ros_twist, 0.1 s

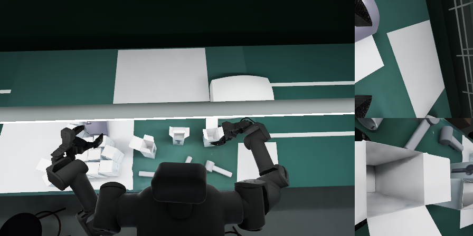R 379 -219 111, -7 70 -71, 100 9 0, 67. L 377 433 336, 75 -33 -57, -41 -91 -1, 105. Camera 31 6 1362, 36 -1 -93, -3 -100 0

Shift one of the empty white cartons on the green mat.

right_twist: {linear: {x: 0.029, y: 0.002, z: -0.062}, angular: {x: 0.05, y: -0.01, z: -0.11}}
right_gripper: {position: 0.062}
left_twist: {linear: {x: 0.000, y: 0.000, z: 0.000}, angular: {x: 0.00, y: 0.00, z: 0.00}}
left_gripper: {position: 0.105}
